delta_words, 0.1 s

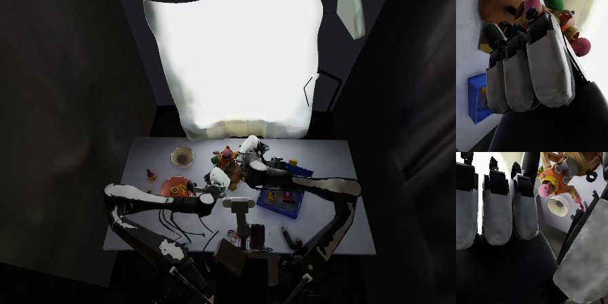R 118 897 511, 20 98 -2, 25 -7 -96, 65, tips 31 119 77, 34 29 83, 22 77 10, 38 76 -3, 52 74 -17. L -91 1059 464, -2 100 -9, 42 9 90, 67, tips 30 -114 77, 31 -22 80, 21 -71 12, 36 -70 -1, 51 -70 -13. Camera 1200, -1 85 53, 100 2 0

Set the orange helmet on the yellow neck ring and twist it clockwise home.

R right 0 open 6t500499500 L left 35 near 13 tipnear 3 ccw 8 tipright 4 open 10t500499500i500501500
